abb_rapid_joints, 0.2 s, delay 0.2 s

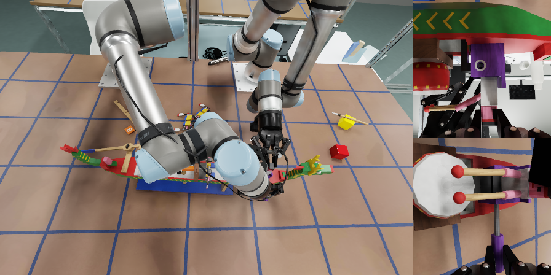R joints 116 -34 45 -116 -65 -147, 702 242 144, 2 50 -87, 6 86 50, 13. L joints -84 -122 -134 61 79 182, 618 261 197, 96 -7 -27, 7 100 -1, 18. Camera 816 17 706, -50 7 -86, 2 100 6
T_ROB_R: MoveAbsJ [116.2,-34.0,44.6,-116.3,-64.9,-146.7], vmax, fine, tool0;
T_ROB_R: g_MoveTo 12.6;
T_ROB_L: MoveAbsJ [-83.6,-122.2,-134.4,61.0,79.2,181.9], vmax, fine, tool0;
T_ROB_L: g_MoveTo 18.3;

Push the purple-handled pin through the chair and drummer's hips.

T_ROB_R: MoveAbsJ [116.4,-34.8,46.1,-117.1,-64.9,-146.5], vmax, fine, tool0;
T_ROB_R: g_MoveTo 0.1;
T_ROB_L: MoveAbsJ [-83.6,-122.2,-134.4,61.0,79.1,181.9], vmax, fine, tool0;
T_ROB_L: g_MoveTo 0.0;
